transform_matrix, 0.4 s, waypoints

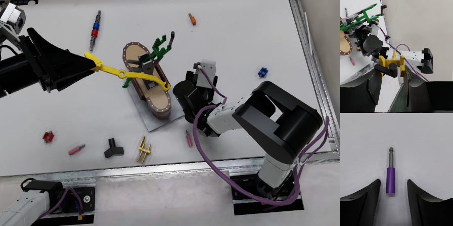R 355 -151 19, 90 -25 -35, -27 -96 1, 44. L 237 124 365, 52 -82 -23, -17 -37 91, 35. Camera -30 -28 804, 33 -1 -94, -7 -100 -1
right matrix: 0.338 -0.266 0.903 0.355 -0.084 -0.964 -0.253 -0.151 0.937 0.010 -0.348 0.019; gripper: 0.044
left matrix: 0.838 -0.175 0.516 0.237 0.431 -0.367 -0.824 0.124 0.334 0.914 -0.232 0.365; gripper: 0.035

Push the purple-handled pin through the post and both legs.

right matrix: 0.332 -0.258 0.907 0.357 -0.088 -0.966 -0.243 -0.148 0.939 0.000 -0.344 0.021; gripper: 0.045
left matrix: 0.838 -0.175 0.516 0.237 0.432 -0.366 -0.824 0.124 0.333 0.914 -0.232 0.365; gripper: 0.000
